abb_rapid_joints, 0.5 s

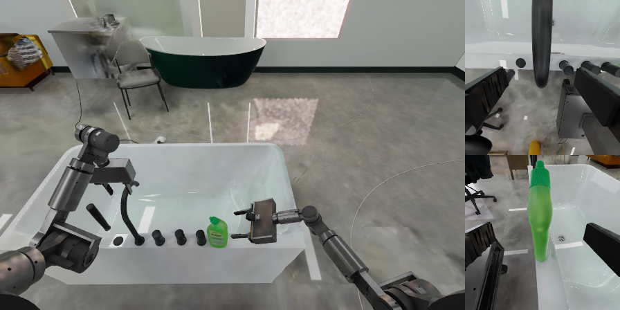R joints 115 -86 -92 -50 62 62 -90, 505 -13 200, 11 88 -47, 99 -13 0, 96. L joints 46 77 -77 -80 -14 123 -27, 590 452 312, 0 0 -100, 3 -100 0, 69. Torso joints 68. Base. Camera 58 0 1041, 71 0 -70, 0 -100 0
T_ROB_R: MoveAbsJ [114.9,-86.1,-91.5,-49.7,62.2,62.0,-90.5], vmax, fine, tool0;
T_ROB_R: g_MoveTo 96.0;
T_ROB_L: MoveAbsJ [46.4,76.8,-76.8,-79.7,-13.7,123.1,-26.9], vmax, fine, tool0;
T_ROB_L: g_MoveTo 69.0;
Set_torso [68.0];
Set_base [0.0,0.0,0.0];

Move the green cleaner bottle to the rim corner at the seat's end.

T_ROB_R: MoveAbsJ [117.8,-88.6,-91.2,-41.3,63.1,57.9,-95.5], vmax, fine, tool0;
T_ROB_R: g_MoveTo 95.9;
T_ROB_L: g_MoveTo 69.2;
Set_base [-0.1,0.0,0.0];
